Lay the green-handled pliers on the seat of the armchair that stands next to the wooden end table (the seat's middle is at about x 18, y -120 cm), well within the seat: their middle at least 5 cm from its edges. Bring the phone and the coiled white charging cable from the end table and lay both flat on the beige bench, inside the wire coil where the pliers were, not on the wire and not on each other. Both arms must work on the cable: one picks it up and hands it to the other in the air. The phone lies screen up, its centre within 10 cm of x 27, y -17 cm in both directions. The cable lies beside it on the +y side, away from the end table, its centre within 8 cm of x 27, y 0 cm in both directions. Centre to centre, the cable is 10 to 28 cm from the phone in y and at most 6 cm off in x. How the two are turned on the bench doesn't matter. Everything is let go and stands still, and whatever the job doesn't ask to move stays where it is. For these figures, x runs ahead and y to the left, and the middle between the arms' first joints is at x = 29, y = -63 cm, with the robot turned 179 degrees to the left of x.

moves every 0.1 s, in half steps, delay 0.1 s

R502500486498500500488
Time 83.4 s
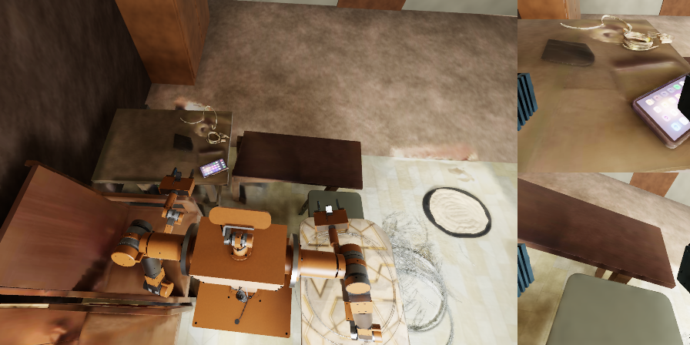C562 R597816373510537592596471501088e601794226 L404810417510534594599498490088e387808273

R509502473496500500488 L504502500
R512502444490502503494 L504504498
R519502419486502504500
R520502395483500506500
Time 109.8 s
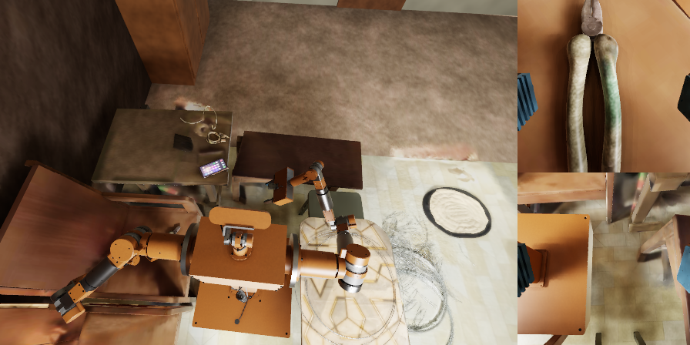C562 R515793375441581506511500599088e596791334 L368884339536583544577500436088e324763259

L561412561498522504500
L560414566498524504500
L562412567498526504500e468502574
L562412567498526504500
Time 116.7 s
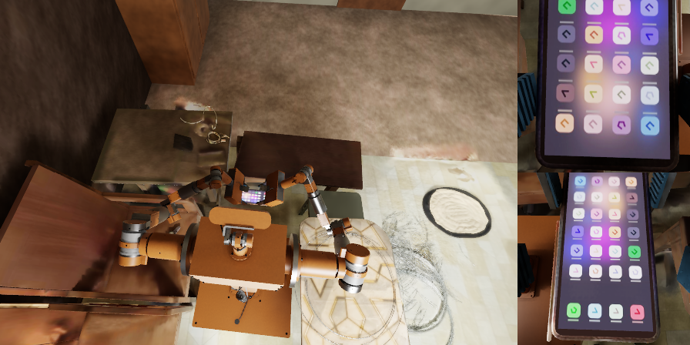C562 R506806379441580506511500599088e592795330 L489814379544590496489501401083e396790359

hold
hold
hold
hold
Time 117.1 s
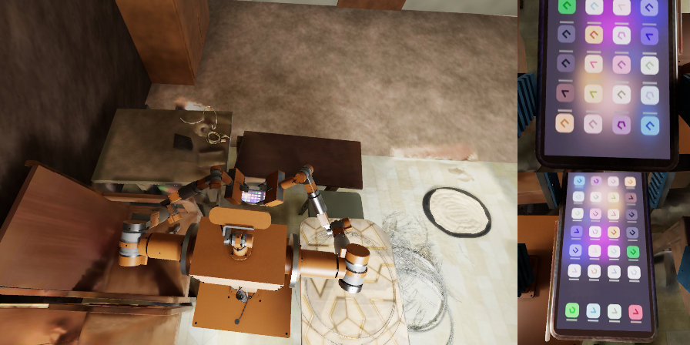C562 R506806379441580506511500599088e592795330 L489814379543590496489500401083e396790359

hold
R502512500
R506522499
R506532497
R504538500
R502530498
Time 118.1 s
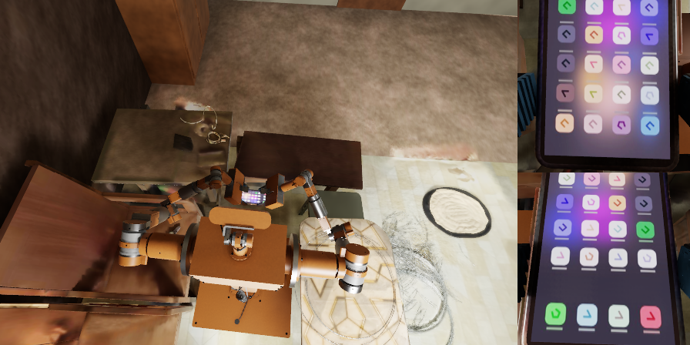C562 R507815378441580506511500599083e594798325 L489814379543590496490500401083e396791359

R500498500500500500460
R500500500500500500460
hold
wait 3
L500500500500500500514
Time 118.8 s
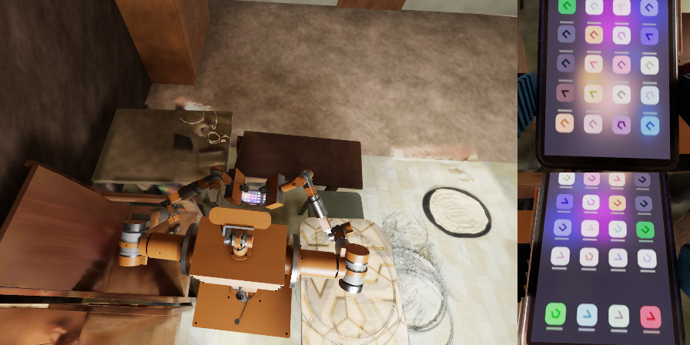C562 R507815378441580507511500599083e594798325 L489814379543590496489501401083e396791359

L500500500500500500506
hold
hold
hold
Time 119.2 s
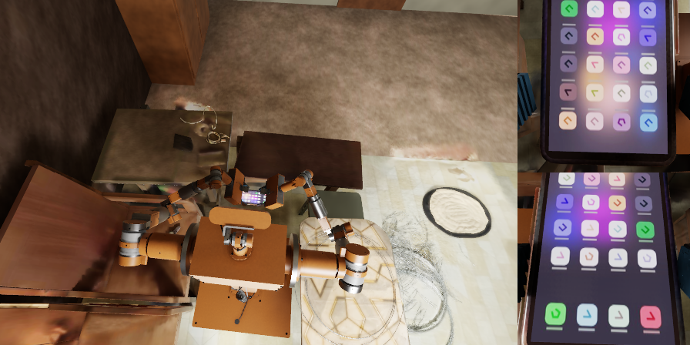C562 R507816378441581506511500599083e594798325 L489814379544590496489501401089e396791359

hold
L498492500
R502500500 L496482500
R517500490500508502490 L491468507500498498481
R530498480500514502490 L487458512500496498481e516498502
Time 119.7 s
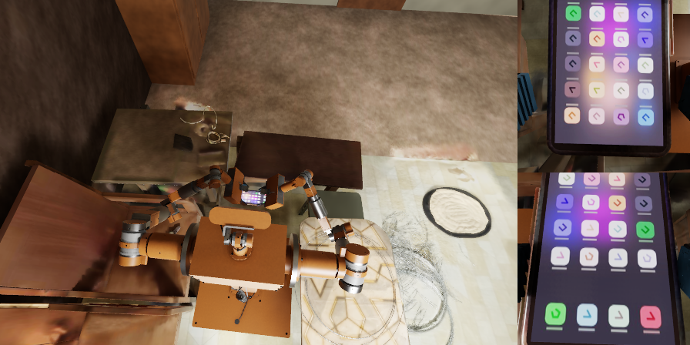C562 R507815378441581507512500599083e595799323 L489811379544590496490500401084e397790360

R558500463502524504490 L480460535502486498490e510500499
R579500451505534506490 L476468555504476496500
R598504438503542506490 L469488582507466493500
R607504433503546506490 L465504601509458491500
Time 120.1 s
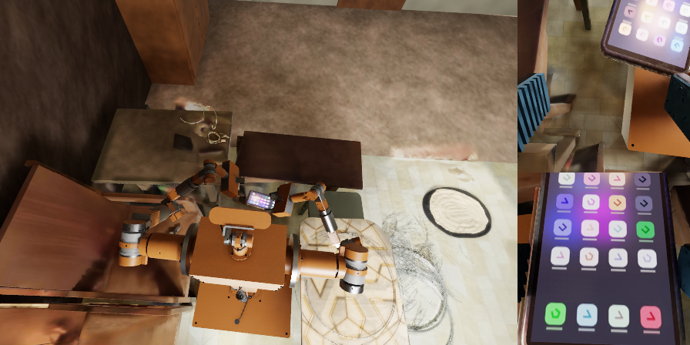C562 R521814370441578522532498595083e605803305 L485803389547588504504503400071e397789360

R608506427503546506490 L462512607507454491500
R608506427503546506490 L460516611507452491500
R608506427501546506490 L460518611507452491500
R608504427501544506490 L460518611507452491500
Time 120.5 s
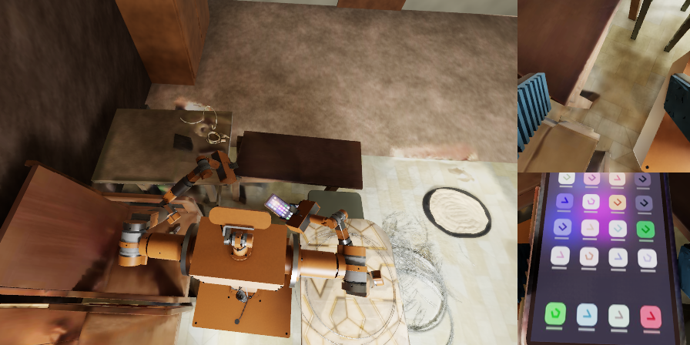C562 R543814356449573545564498577083e619801270 L476805414548584527539508408071e392792357

R605510419500542504490 L460518611507450491500
R601512414498542504490 L462518609509452491500
R590512405494536503490 L462518609509452491500
R581516398492530499490 L462518609507452491500
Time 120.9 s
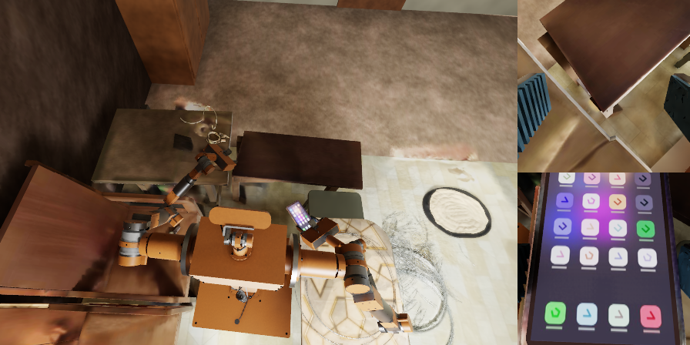C562 R565813341463570561586500552083e627782229 L467809439539578550571509430071e395794354

R572518391492524497490 L464518609507452491500
R562522378488520497490 L462520609507452491500
R561520380486520498490 L462516611507454489500
R562522378486520498490 L462518611507452489500
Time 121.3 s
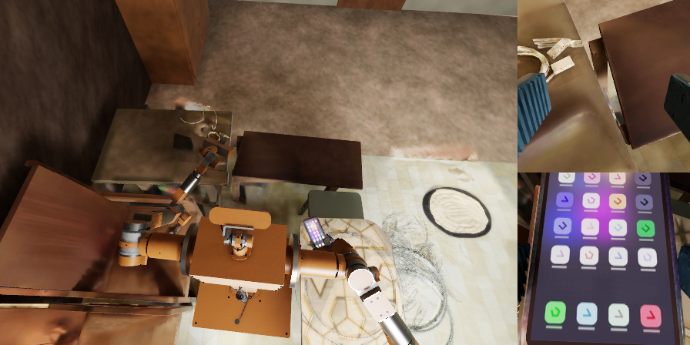C562 R581816320476573564594501534083e627748201 L458813463523572566592506461071e404793355

R562522378486520498490 L467518600507456491500
R560520378486520498490 L472522592505462493500
R557522385488518497490 L479522567504472496500
R554524389488518497490 L485528544502480496500
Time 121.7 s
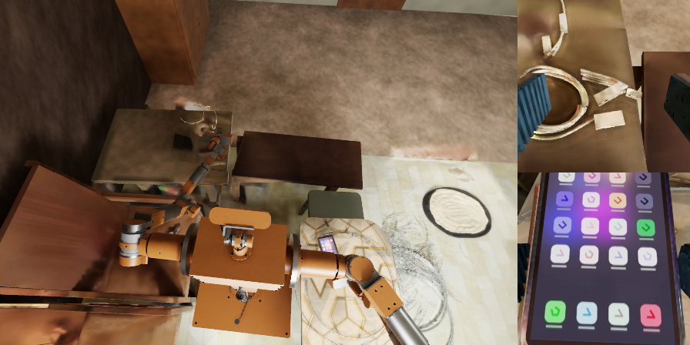C562 R595819296487578561598501519083e625715191 L451818485505568574600501492071e414787361

R540534407490514499490 L495516525504490498500
R528542426492508501490 L499514506
R517546452 L500510500
R507550471
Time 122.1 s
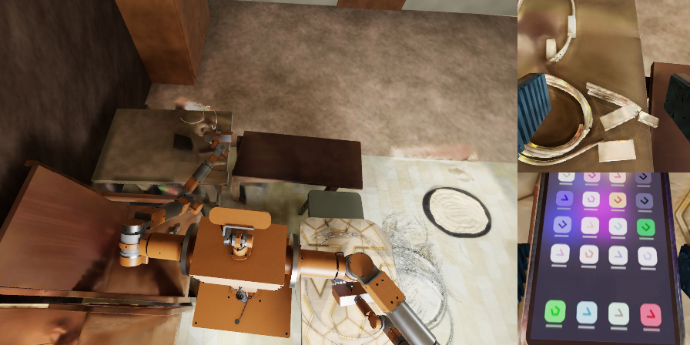C562 R603827279493581558599501510083e626703193 L450821489501566575600500499071e417784363

R500540484e495534493
R499530494e493530493
R500518498
R500508500
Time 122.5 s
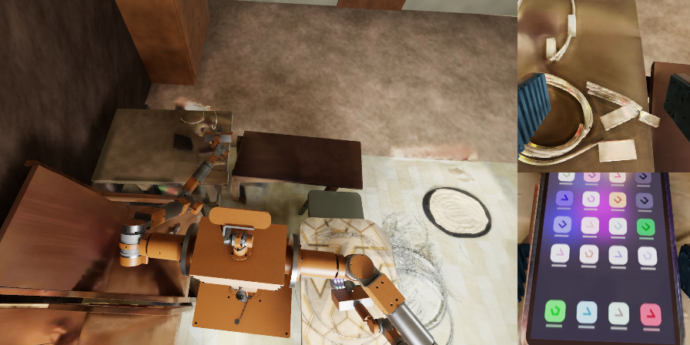C562 R604834275493581558599501510083e627708193 L450821489501566575600500499071e417784363

R500502500500502500514
R500500502500502500506
hold
hold
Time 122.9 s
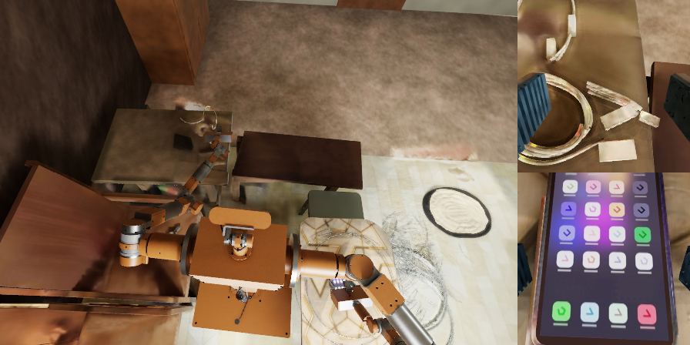C562 R603835275493581558600501510090e626709192 L450821489501566575600500499071e417784363

hold
hold
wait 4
L498504500500500500460
L498508500500500500460
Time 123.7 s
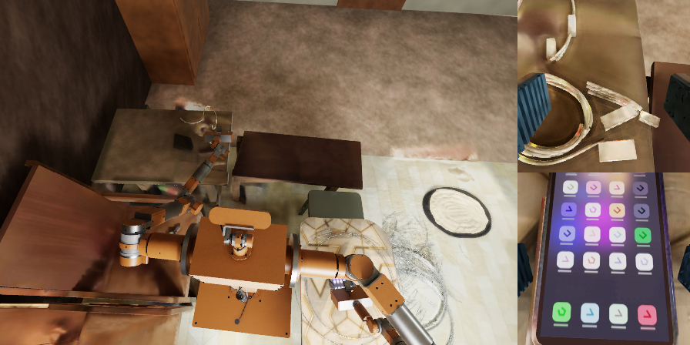C562 R603835276493581558600501510089e626709192 L450821489501566575600500499066e417784363

L498514500500498500460
L500520500500498500460
L500522500498500500472
L498520500498500500485
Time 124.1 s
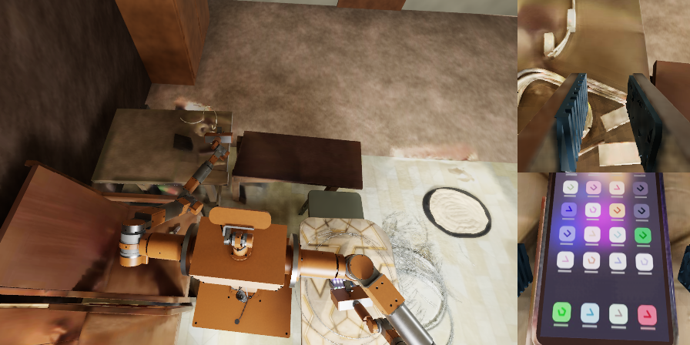C562 R603835276493581558600501510089e626709192 L449824490500566575600500500018e417784363

L498520500
L498522502
L498522500
L500520498
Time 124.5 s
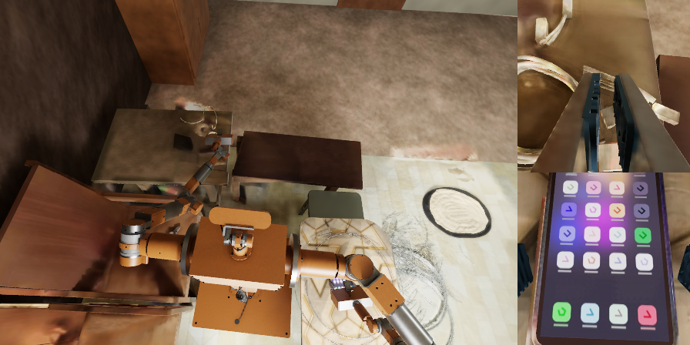C562 R603835276493581558600501510089e626709192 L449829490500567575600500500008e417784363

L499512490
L495506478
L492504463
L491504453
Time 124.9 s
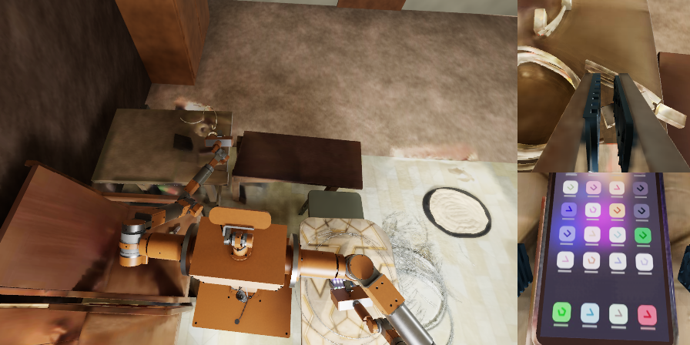C562 R603835276493581558600501510089e626709192 L449830487500566575600499500007e416787360

L490504451
L490504449
L490504449
L490504451
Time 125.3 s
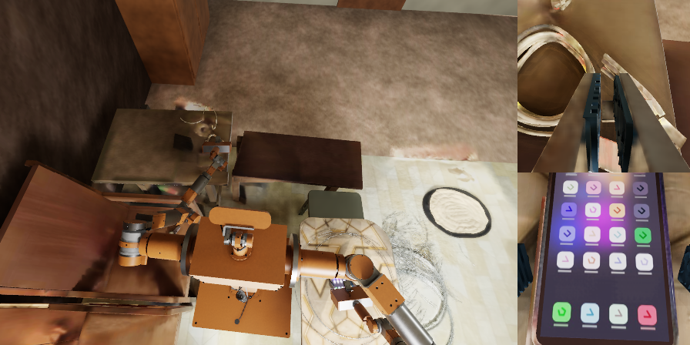C562 R603835276493581558600501510089e626709192 L447830476500566575600499500007e413794351

L493506460e502522462
L495504472e505516469
L498504484
L500504496
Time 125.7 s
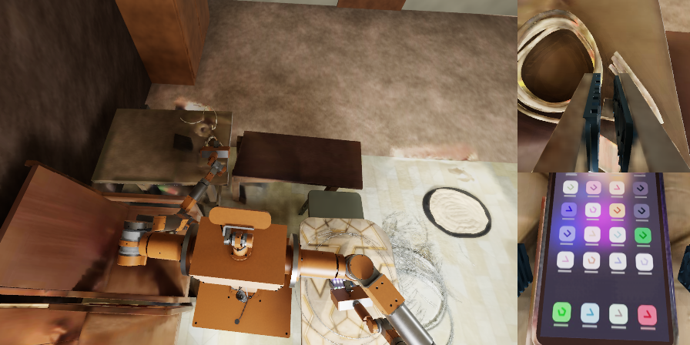C562 R603835276493581558600501510089e626709192 L445830469500566575600500500007e412799344

hold
hold
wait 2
L500492498500494500540
L500480498498492498540
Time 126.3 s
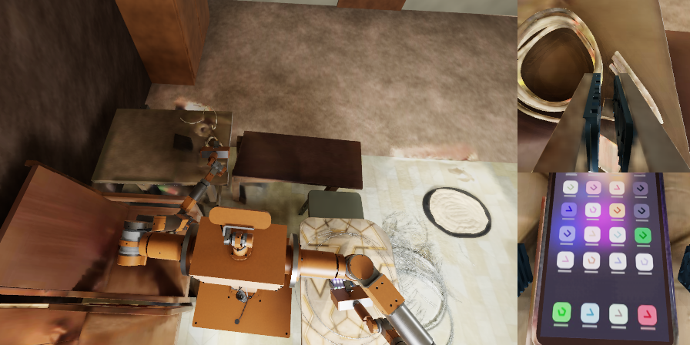C562 R603835276493581558600501510089e626709192 L445830469499566575600500501012e414798344

L506474495492474497540
L505472493487456495540
L515472492485450494528
L515472490485446492516
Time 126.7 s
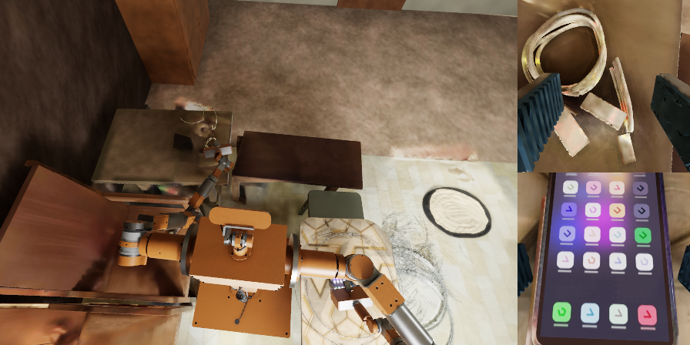C562 R603835276493581558600501510089e626709192 L444827467483572567597499526060e425793348

L513476492485448492500
L513478494485450494500
L512488499492468497500
L508498503498486498500
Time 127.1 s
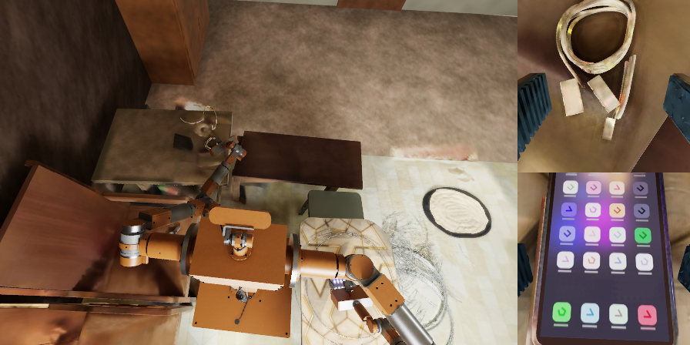C562 R603835276493581558600501510089e626709192 L446823465465580548580499560070e440778358

hold
Le491498507
Le491502505
hold
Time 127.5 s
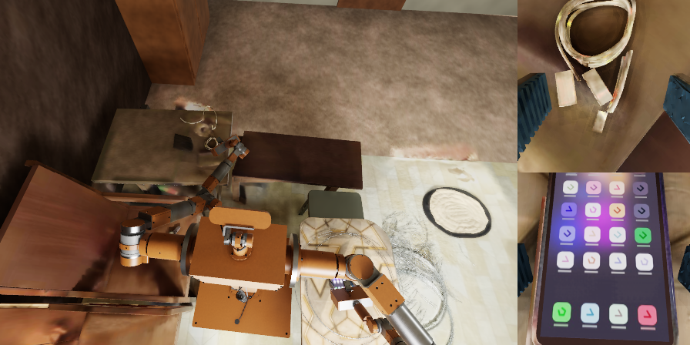C562 R603835276493581558600501510089e626709192 L447824464463581545577499564070e441775361

hold
hold
hold
hold
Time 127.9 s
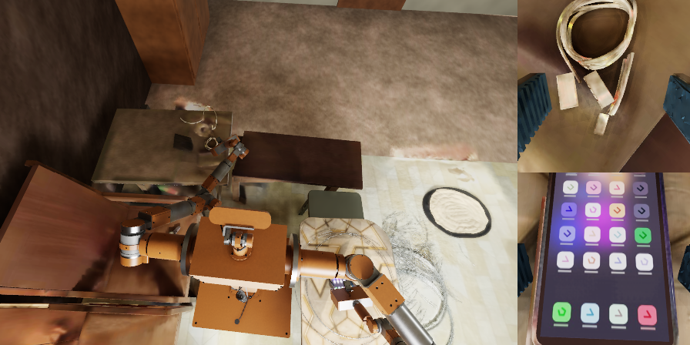C562 R603835276493581558600501510089e626708192 L447824464463581546577500564070e440776361

R500488496 L494508499500506500500
R501474492 L488516497500512500500
R502452482 L481534496500516500500
R503436475 L479550494498520500500
R501450478 L485546496498512502500
